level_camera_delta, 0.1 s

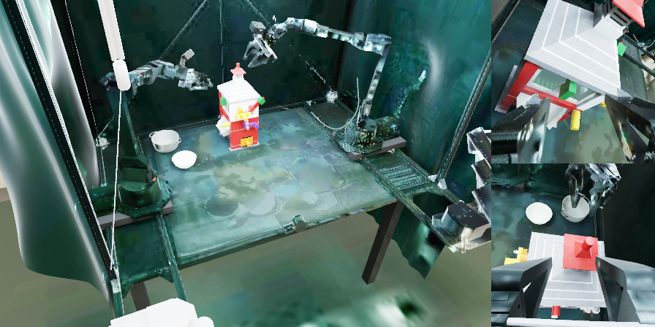R 13 561 1357, -76 63 -16, -39 -23 89, 41. L -154 659 1334, 86 45 23, 47 -55 -69, 54. Camera 936, 0 62 78, 100 0 0

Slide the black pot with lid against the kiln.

R513496487522501496501 L476520496510505514501
